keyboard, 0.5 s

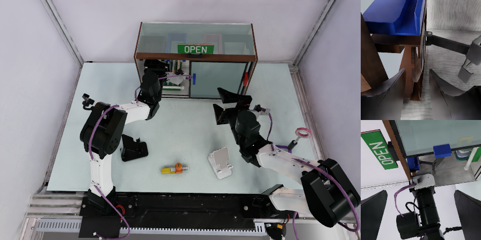R 131 724 521, -17 9 98, -10 99 -11, 86. L -137 713 722, 7 -9 99, 0 100 9, 30. Camera 955, -2 86 51, 100 2 0

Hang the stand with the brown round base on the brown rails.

R> x1 L> a4 f1 s32 k1
